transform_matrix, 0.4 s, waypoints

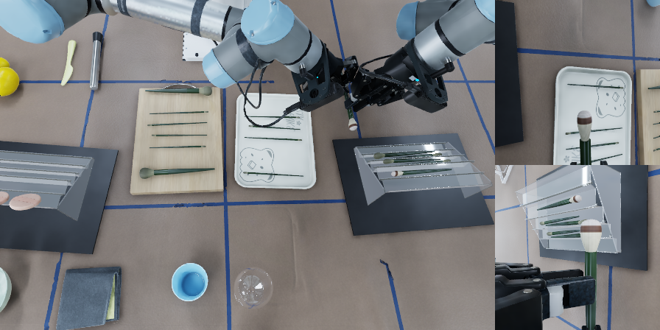R 399 270 218, -9 69 -72, 0 -72 -69, 8. L 449 282 227, 0 -44 -90, -2 -90 44, 24. Camera 847 -13 808, -40 8 -91, 6 100 6
right matrix: 0.996 -0.003 -0.093 0.399 0.063 -0.720 0.691 0.270 -0.069 -0.694 -0.717 0.218; gripper: 0.008
left matrix: 1.000 -0.019 -0.003 0.449 -0.018 -0.897 -0.442 0.282 0.006 0.442 -0.897 0.227; gripper: 0.024

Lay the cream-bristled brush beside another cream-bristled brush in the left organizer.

right gripper: 0.000
left matrix: 1.000 -0.018 -0.005 0.446 -0.018 -0.897 -0.441 0.279 0.003 0.441 -0.897 0.216; gripper: 0.022
